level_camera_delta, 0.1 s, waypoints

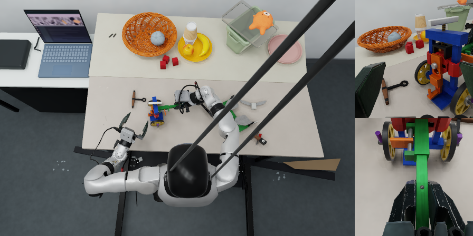R -1 966 372, -75 65 -12, -16 0 99, 11. L -164 916 295, 41 -4 91, 91 14 -40, 81. Camera 1046, 1 95 31, 100 -1 0

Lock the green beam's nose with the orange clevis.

R500499500500499500489 L553522502471454495501
